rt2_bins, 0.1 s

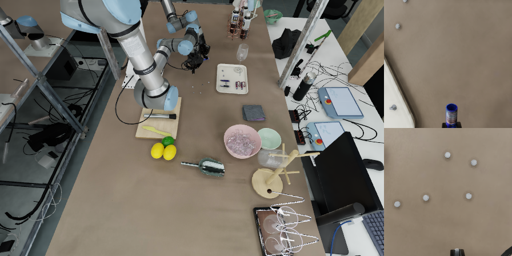R 356 -6 74, 0 0 -100, -95 -32 0, 7. L 442 173 62, 37 -23 -90, -74 51 -43, 13. Camera 417 -1132 1011, -3 57 -82, 100 6 0

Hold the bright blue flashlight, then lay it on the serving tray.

0 128 128 128 128 128 128 254 126 127 131 124 129 130 254
